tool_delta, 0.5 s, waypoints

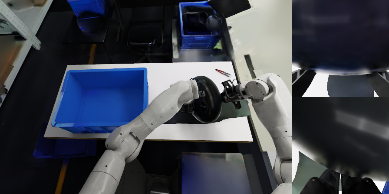R 348 746 337, -27 94 21, -41 -31 86, 0. L 174 748 330, 27 94 22, 7 21 -98, 82. Camera 874, -7 90 43, 100 8 0

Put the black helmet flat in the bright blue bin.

R547530489497503504500 L489492469497504508500
